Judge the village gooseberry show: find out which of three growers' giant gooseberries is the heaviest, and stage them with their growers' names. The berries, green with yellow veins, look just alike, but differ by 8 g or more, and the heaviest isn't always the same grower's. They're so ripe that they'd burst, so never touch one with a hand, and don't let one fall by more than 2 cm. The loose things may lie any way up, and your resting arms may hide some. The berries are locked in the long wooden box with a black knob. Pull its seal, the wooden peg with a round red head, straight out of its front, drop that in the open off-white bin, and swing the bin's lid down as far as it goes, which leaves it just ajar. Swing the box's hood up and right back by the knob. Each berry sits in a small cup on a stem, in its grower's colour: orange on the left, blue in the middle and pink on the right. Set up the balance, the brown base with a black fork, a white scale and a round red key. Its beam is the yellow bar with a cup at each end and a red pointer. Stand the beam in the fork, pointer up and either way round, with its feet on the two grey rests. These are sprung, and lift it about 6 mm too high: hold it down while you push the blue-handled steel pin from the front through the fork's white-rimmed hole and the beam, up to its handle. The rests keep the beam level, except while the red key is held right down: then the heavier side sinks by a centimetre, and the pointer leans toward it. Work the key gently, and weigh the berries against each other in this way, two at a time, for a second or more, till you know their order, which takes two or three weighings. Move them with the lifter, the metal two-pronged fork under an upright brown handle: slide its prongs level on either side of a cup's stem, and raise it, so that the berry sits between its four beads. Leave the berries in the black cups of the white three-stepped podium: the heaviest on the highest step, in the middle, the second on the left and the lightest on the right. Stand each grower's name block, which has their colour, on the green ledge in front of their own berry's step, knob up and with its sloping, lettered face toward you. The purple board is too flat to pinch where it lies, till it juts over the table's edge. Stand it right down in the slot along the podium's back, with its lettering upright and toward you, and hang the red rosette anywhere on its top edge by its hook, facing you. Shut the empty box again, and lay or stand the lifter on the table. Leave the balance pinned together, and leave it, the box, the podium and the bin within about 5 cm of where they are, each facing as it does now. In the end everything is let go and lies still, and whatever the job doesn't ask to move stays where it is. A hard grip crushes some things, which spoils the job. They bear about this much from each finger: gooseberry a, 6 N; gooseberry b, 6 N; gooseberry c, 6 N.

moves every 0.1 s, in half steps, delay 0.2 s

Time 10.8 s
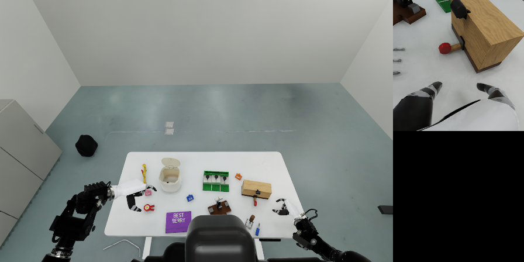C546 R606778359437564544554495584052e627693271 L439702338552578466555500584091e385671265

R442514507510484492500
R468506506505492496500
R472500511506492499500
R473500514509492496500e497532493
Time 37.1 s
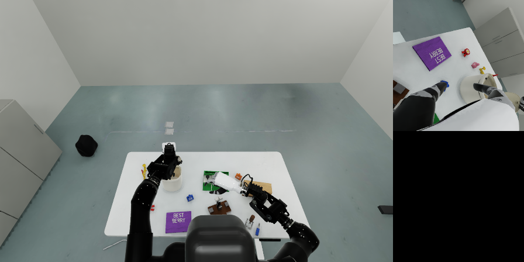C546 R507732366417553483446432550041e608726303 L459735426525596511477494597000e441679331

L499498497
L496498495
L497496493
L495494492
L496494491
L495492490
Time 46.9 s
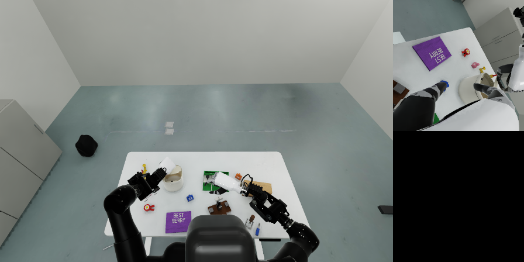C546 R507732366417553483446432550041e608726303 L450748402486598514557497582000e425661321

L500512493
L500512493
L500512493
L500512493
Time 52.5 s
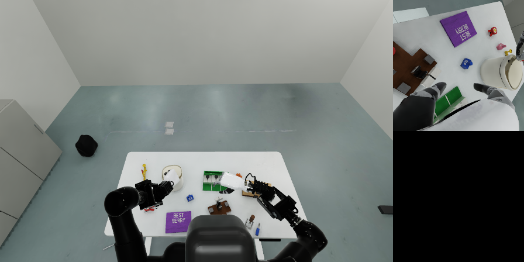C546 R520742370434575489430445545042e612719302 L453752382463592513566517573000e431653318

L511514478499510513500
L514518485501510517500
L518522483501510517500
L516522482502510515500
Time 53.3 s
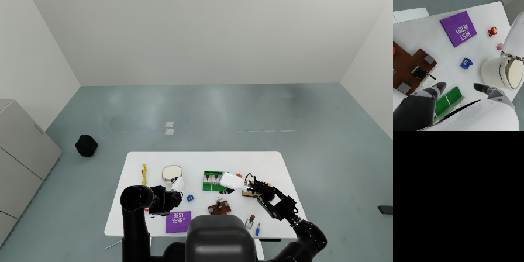C546 R520742370434575489430445545042e612719302 L459758377447582522570528566000e444656322

L515518502503506511500
L515518507504506509500
L515516514505504508500
L518518513505504508500e505530515
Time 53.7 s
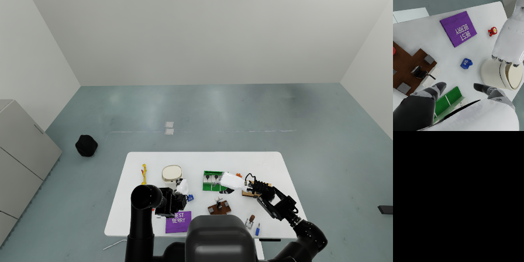C546 R520742370434575489430445545042e612719302 L462761378442577527571531563000e449660324

L517518515505504508500e499532516
L511522513504504509500
L513520513504504509500
L515518514503504507500
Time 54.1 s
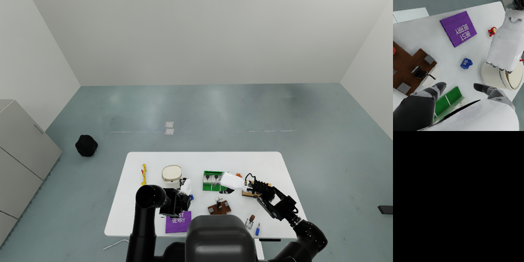C546 R520742370434575489430445545042e612719302 L465764382439573532571532562000e451665327

L514518516504502505500e492536514
L513518517506502506500e484540514
L501522517504498505500
L507522516504500505500
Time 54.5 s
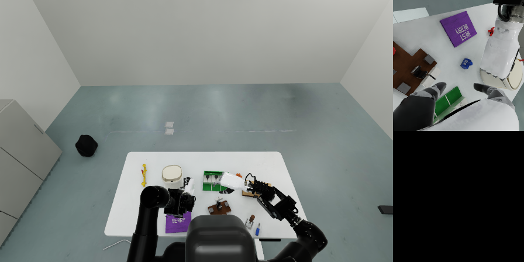C546 R520742370434575489430445545042e612719302 L469768386437568537572533562000e454672329

L514520516504502505500
L510514511e483532508
L506516509502502504500e473536509
L488522512
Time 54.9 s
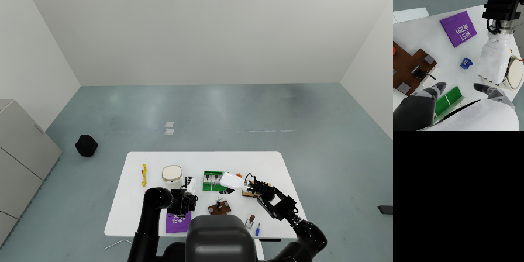C546 R520742370434575489430445545042e612719302 L474770389436565541572532561000e454678331

L498522511501498503500
L504518509
L503518507501502503500e481536505
L503514507502502504500e474538505
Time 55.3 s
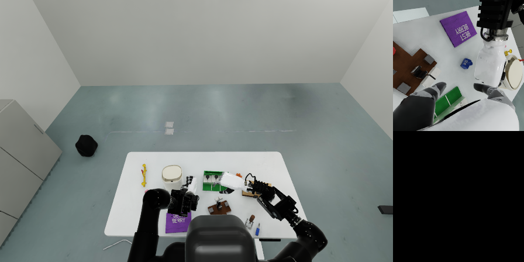C546 R520742370434575489430445545042e612719302 L472774392434564541571533563000e452684332

L485520505
L495516504
L502508504
L501508503501500503500e478528501
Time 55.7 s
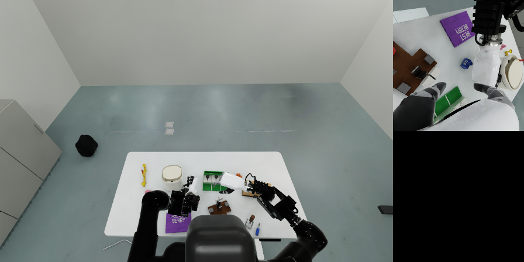C546 R520742370434575489430445545042e612719302 L473776394434562542571533563000e449690332

L498510503e471532501
L479520499
L490514501
L495508504
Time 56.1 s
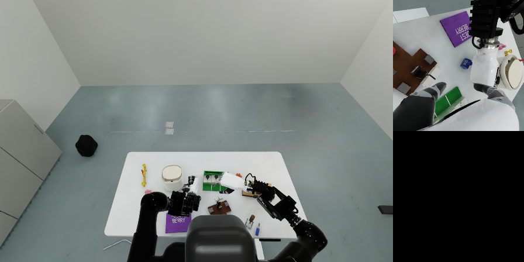C546 R520742370434575489430445545042e612719302 L474778395433561543571533562000e447694332

L496510502e480524497
L496508502e476528497
L482518498499496502500
L490512501
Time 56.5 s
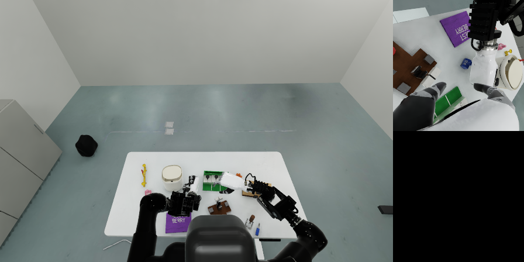C546 R520742370434575489430445545042e612719302 L475778396434561544571533562000e446697332

L496506502
L496506502e485518498
L494506501e482520496
L480514497
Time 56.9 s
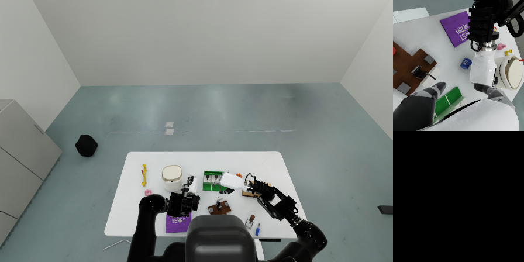C546 R520742370434575489430445545042e612719302 L475779397434561545571532562000e444700332

L488506500
L496502500
hold
hold
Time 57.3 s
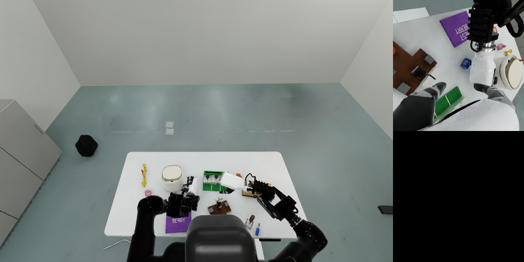C546 R520742370434575489430445545042e612719302 L472781396433561543570533563000e442702331

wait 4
L497500501
L494500501
L492500502
L489500503
L488500500
L487500499e480506497
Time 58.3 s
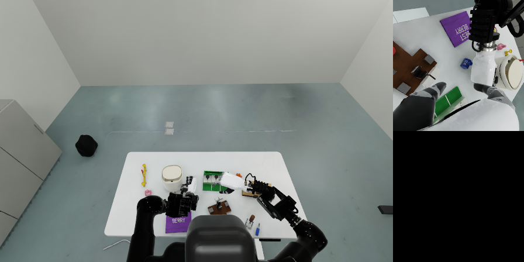C546 R520742370434575489430445545042e612719302 L470781397433560543570533563000e441702331

L491500499e483508497
L487504494
L491502492
L493500496
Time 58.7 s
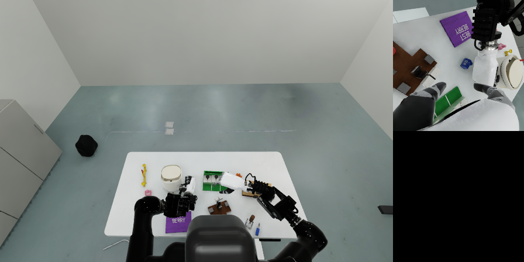C546 R520742370434575489430445545042e612719302 L469781397433561543570533563000e438702331

L493500496
L494500494
L494500494
L495500497
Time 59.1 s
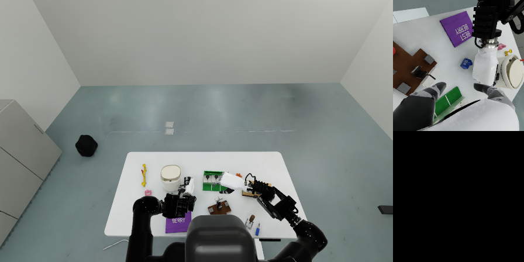C546 R520742370434575489430445545042e612719302 L467781396433561543570533563000e437702331

L495498497
L494498494
L494500494
L495500497
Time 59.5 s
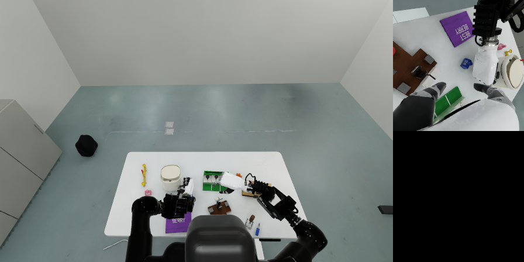C546 R520742370434575489430445545042e612719302 L466781394433561543570533563000e436702330

L495500497
L494498494
L494500494
L497500498
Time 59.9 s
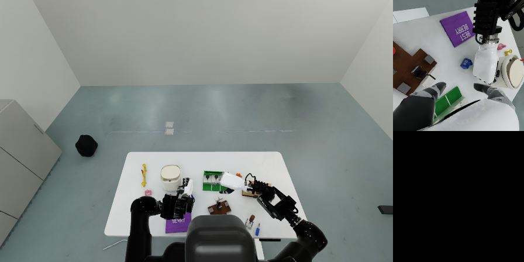C546 R520742370434575489430445545042e612719302 L465781394433561543570533563000e435702330

L497500498
hold
hold
hold
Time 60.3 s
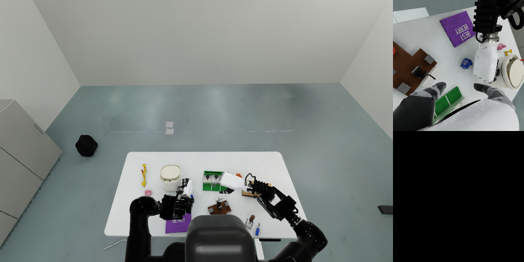C546 R520742370434575489430445545042e612719302 L465781393433561543570533563000e434702330

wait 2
L497500501
L494500501
L492500502
L494500501
L494500501
L493500503
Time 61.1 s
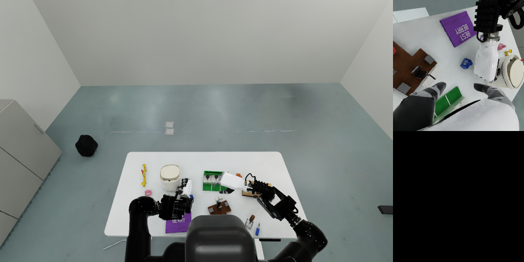C546 R520742370434575489430445545042e612719302 L463781393433560543570533563000e433701330

L492500502
L492500502
L492500502
L494500501
